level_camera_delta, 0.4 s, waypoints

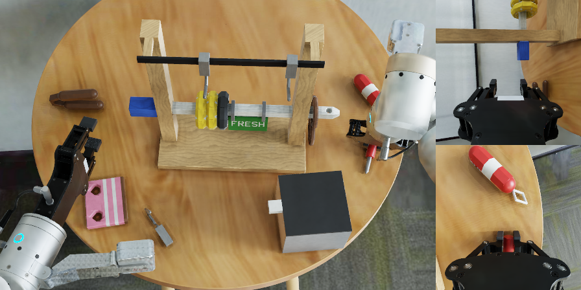R 216 863 435, 8 96 27, 96 0 -27, 12. L -188 737 381, 26 17 95, -4 99 -16, 36. Camera 877, -2 89 45, 100 2 0

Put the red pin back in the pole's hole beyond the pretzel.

R494463497517488506488 L500500500500500500501
